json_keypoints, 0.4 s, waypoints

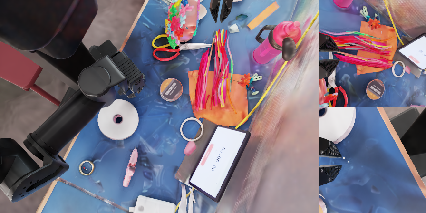R 123 -28 44, 0 -1 -100, 45 89 -1, 14. L 294 291 185, 24 -51 -82, -90 -43 0, 14. Camera 296 -177 875, -8 16 -98, 91 42 0
{"right": {"points": [123.9, -26.8, 164.3, 115.9, -43.4, 44.5, 131.0, -13.1, 44.1]}, "left": {"points": [264.6, 353.0, 283.3, 278.4, 284.1, 184.5, 309.2, 298.7, 184.5]}}

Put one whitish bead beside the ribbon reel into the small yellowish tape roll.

{"right": {"points": [121.3, -27.8, 145.0, 113.7, -41.6, 25.0, 128.9, -12.9, 25.1]}, "left": {"points": [264.6, 353.1, 283.3, 278.0, 284.0, 184.6, 309.6, 299.0, 184.5]}}
